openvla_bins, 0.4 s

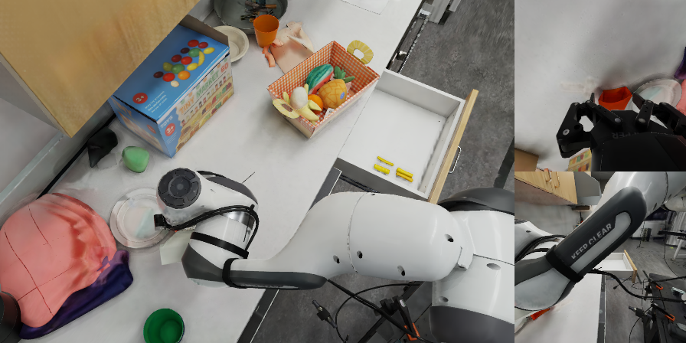R -169 128 922, -13 30 95, -97 14 -17, 88. Camera 906, 0 -45 -89

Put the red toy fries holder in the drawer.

129 129 127 127 129 129 127
